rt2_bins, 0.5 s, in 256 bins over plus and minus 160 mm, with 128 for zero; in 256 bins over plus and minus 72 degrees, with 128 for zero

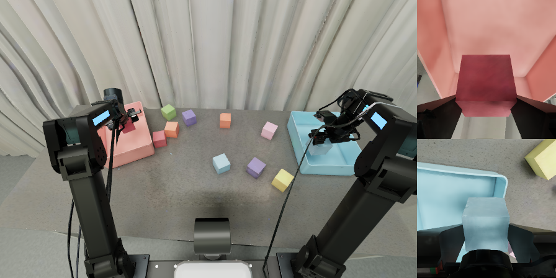R 405 -438 180, 17 0 -99, -6 100 -1, 52. L 568 403 155, 51 29 -81, -48 88 1, 53. Camera -1 2 759, 60 1 -80, -1 -100 -2

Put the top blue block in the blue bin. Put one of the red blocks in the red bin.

0 129 53 63 128 128 116 220 170 176 79 128 128 120 217
